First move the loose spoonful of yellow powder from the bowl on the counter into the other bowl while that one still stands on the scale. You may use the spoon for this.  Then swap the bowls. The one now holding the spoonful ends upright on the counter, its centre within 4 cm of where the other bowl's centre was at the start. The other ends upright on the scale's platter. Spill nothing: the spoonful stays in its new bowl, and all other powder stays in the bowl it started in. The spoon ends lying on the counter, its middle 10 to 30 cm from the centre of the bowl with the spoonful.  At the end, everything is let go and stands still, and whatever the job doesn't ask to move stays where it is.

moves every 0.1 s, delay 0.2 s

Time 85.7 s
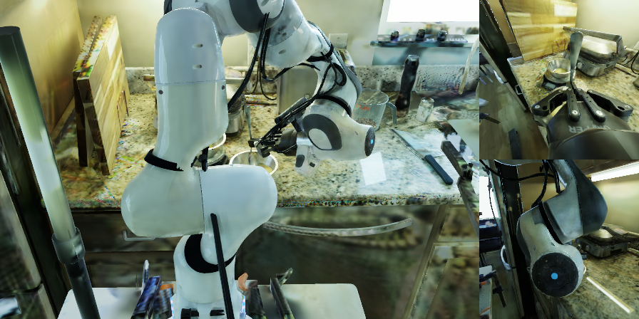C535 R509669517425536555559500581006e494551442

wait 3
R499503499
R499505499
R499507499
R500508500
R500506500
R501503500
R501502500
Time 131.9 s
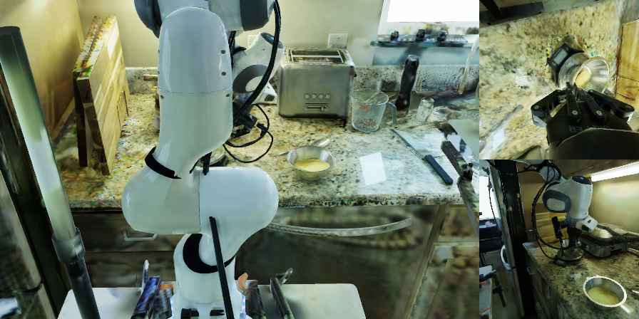C535 R487678533462591513413460529009e488546433

R542499475
R542498474
R541497473
R540497473
R538497474501497501491
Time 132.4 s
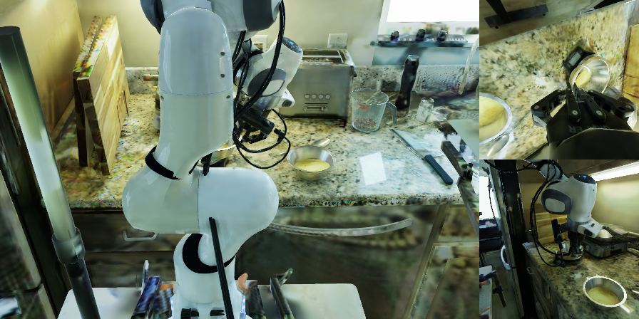C535 R500679526463592512414460531009e490545431

R539499475501497501491
R540501475502497501491
R538502477502498500491
R531510481
R523515485
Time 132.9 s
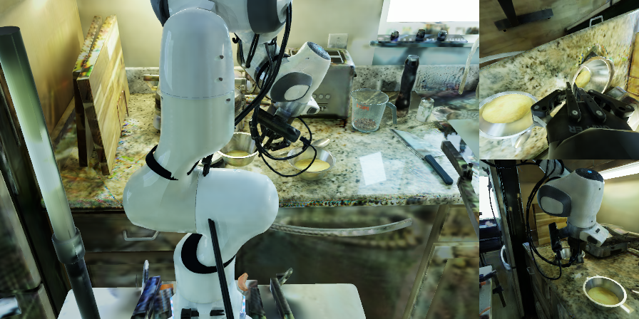C535 R515679516462592512414460531009e494544428

R517518490501497501491
R514520494501497501491
R511517499
R508516502
R506515505
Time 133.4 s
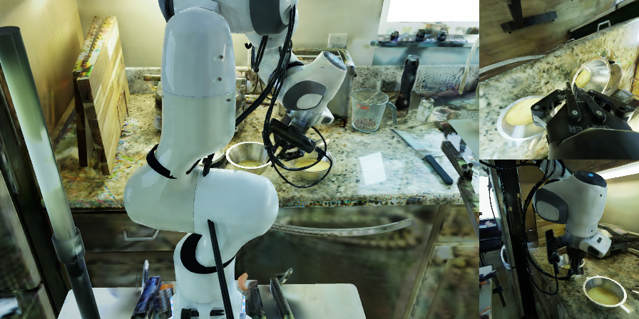C535 R523683509462592511413460531009e496545429

R506515507503499500491
R507515508503500500491
R507516508503500500491
R508516509503500499491
R508515509503499499491
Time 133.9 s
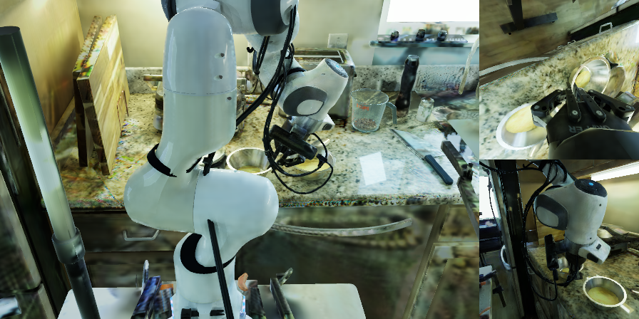C535 R523686508461591510414460530009e497546431

R508512509503499499491
R507510510503499499491
R507508511503500499491
R507506511504500499491
R507506511504500499491
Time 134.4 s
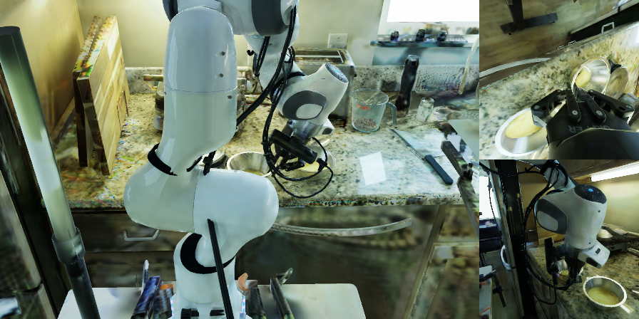C535 R523689508461591510414460530009e497547433

R507506511503499499491
R506506508
R504505506
R503503504
R501501502
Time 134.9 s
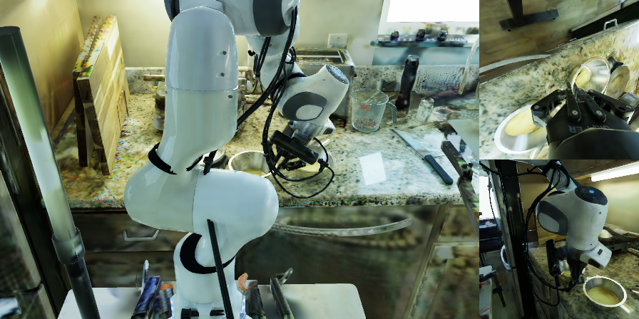C535 R524690510461591512413460529009e498547434

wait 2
R499500498
R499500498
R499500498
R499500498
R499500498
R499500498
R499500498
R499500498500500500525
R499500498500500500525
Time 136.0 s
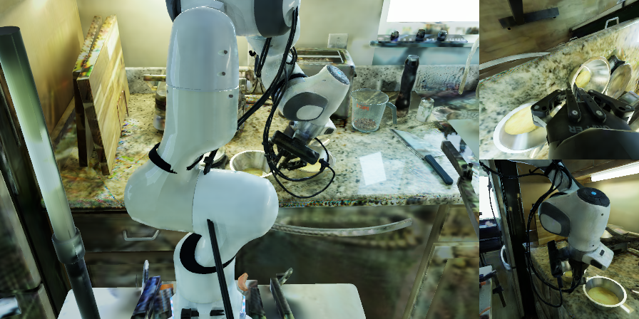C535 R525690511462591513413460529009e498548435

R499500498500500500524
R500500499500500500516
R500499500500500500507
hold
hold
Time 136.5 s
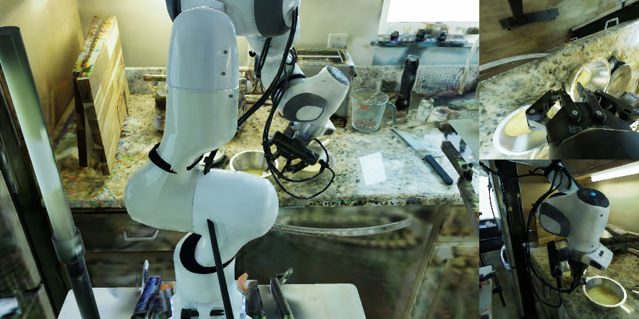C535 R525691510461591512413460529034e498548434

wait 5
R506486499
R512473497
R523459497
R531448497
R538453499
R543463501
R541476502
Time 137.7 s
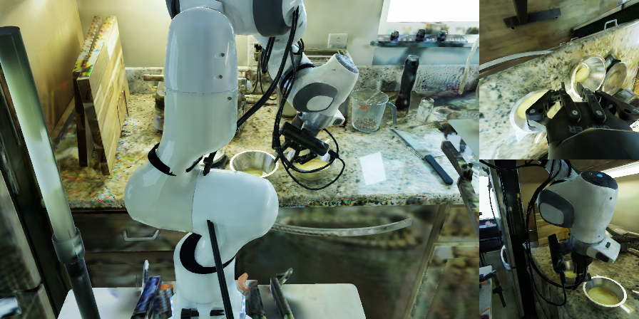C535 R531682510463592513412460527034e499546431

R542488503497501501500
R545496505497500501500
R545503506497499501500
R548507506497499501500
R548509506497498501500
